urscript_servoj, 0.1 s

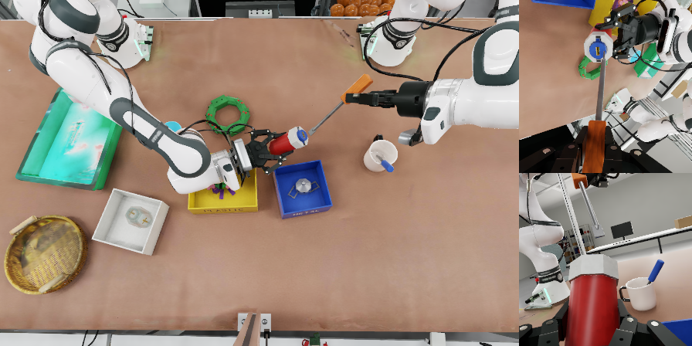R joints 3 63 45 -85 66 124 -120, 474 101 186, -36 93 -2, 91 35 -23, 53. L joints -56 4 49 -112 -53 86 -11, 443 249 383, -39 -74 -55, 42 -67 61, 21. Camera 860 33 1039, -32 -1 -95, 0 100 -1
servoj([0.0480, 1.0941, 0.7823, -1.4826, 1.1479, 2.1571, -2.0987]) # right
rq_move(102) # right
servoj([-0.9766, 0.0708, 0.8472, -1.9543, -0.9290, 1.4967, -0.1972]) # left
rq_move(194) # left

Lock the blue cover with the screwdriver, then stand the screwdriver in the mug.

rq_move(218) # right
servoj([-0.9724, 0.0848, 0.8489, -1.9352, -0.9346, 1.4813, -0.1907]) # left
rq_move(255) # left
